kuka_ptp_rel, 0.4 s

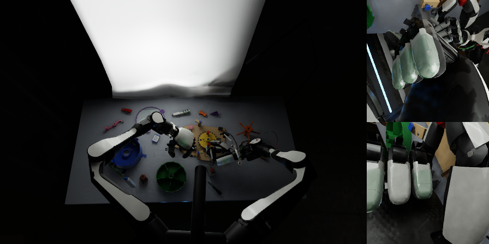R joints -52 -70 80 -80 70 -115, 374 -70 65, 50 45 -74, 73 -68 8, 10, tips 44 89 63, 47 56 70, 19 76 -1, 32 72 -13, 47 73 -29. L joints 18 -69 75 116 -64 -40, 297 82 109, -65 12 -75, -3 -99 -13, 35, tips 14 -101 67, 19 -43 74, 9 -76 -4, 27 -74 -14, 44 -77 -30. Camera -31 42 1209, 42 2 -91, 5 -100 0

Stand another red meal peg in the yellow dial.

R: PTP_REL {A1 0.27, A2 0.31, A3 -2.13, A4 -0.98, A5 -4.02, A6 0.57}
R: GRIP(0.0)
L: GRIP(40.4)
